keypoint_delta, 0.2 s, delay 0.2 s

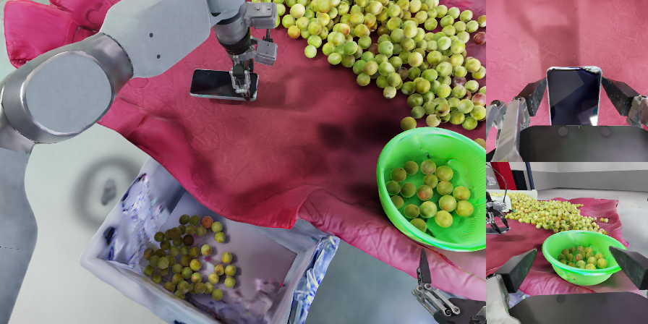R 345 620 68, 12 26 96, 99 -4 -12, 101. L 16 782 480, 19 98 -6, -11 -3 -99, 76. Camera 831, 0 94 34, 100 0 0

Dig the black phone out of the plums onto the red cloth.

L495531517505501514495498494
